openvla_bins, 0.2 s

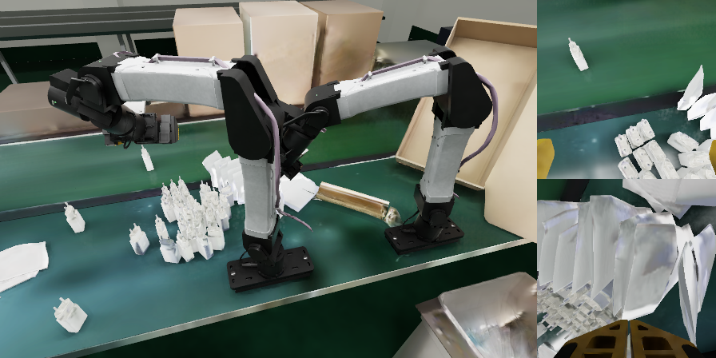R 0 -8 720, -39 50 77, 73 68 -7, 0. L -284 -104 665, -4 4 100, 100 -5 4, 94. Camera 613, 0 -76 -65

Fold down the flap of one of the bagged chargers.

128 134 132 128 128 129 0 128 128 128 128 128 128 255
